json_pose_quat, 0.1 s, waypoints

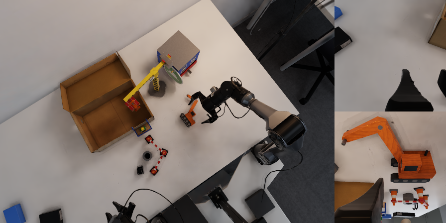R 322 -143 89, 2 56 -83, -100 0 -3, 99. L 190 373 208, 71 33 -62, 40 -91 -2, 40. Camera 270 65 1088, 13 -9 -99, -56 -83 0
{"right": {"position": [0.322, -0.143, 0.089], "rotation": [0.214, -0.680, 0.672, 0.198], "gripper": 0.099}, "left": {"position": [0.190, 0.373, 0.208], "rotation": [0.098, -0.883, -0.182, -0.422], "gripper": 0.040}}

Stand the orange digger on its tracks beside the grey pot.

{"right": {"position": [0.317, -0.138, 0.090], "rotation": [0.211, -0.681, 0.668, 0.214], "gripper": 0.100}, "left": {"position": [0.189, 0.374, 0.207], "rotation": [0.096, -0.885, -0.180, -0.419]}}
